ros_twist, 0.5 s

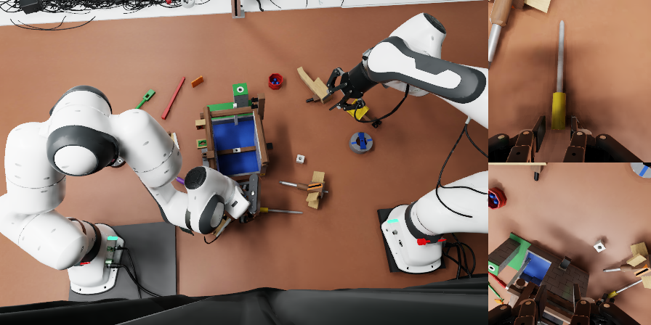R 351 -258 272, -4 50 -87, -83 -49 -25, 35. L 91 -16 21, -7 -47 -88, -99 14 0, 33. Camera -165 28 1171, 35 -1 -94, -6 -100 -1

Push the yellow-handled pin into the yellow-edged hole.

right_twist: {linear: {x: 0.000, y: 0.000, z: 0.000}, angular: {x: 0.00, y: 0.00, z: 0.00}}
right_gripper: {position: 0.034}
left_twist: {linear: {x: 0.001, y: 0.000, z: 0.000}, angular: {x: 0.00, y: 0.00, z: 0.00}}
left_gripper: {position: 0.034}
